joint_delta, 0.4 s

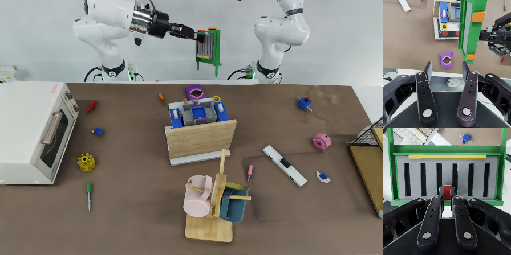R joints 9 -29 17 -133 82 114 45, 341 11 421, -6 93 -35, -79 -26 -56, 12. L joints -27 -38 -20 -105 -7 89 -50, 254 110 513, 30 -14 -94, 13 -97 18, 53. Camera 1031 -35 884, -58 3 -81, 1 100 2

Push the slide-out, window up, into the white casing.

R499489515481529543524488 L538693400641590518432499
